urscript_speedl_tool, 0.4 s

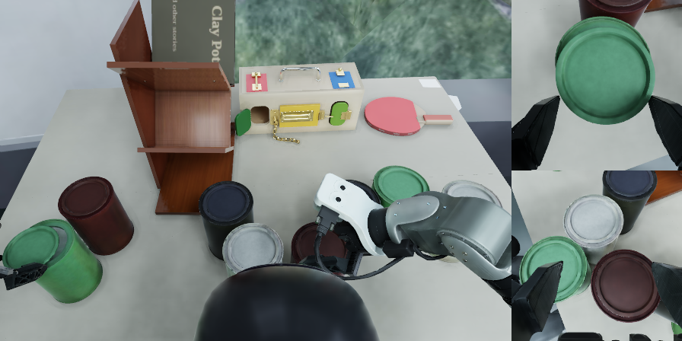R 74 462 261, -65 70 29, 42 1 91, 80. L -396 516 260, 17 78 60, 97 -2 -25, 79. Camera 674, -2 76 65, 100 3 0

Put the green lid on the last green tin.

speedl(in_tool([0.000, 0.000, 0.000, 0.00, 0.00, 0.00]), a=5) # right
rq_move(0) # right
speedl(in_tool([0.009, -0.002, 0.017, 0.00, 0.00, 0.00]), a=5) # left
rq_move(20) # left
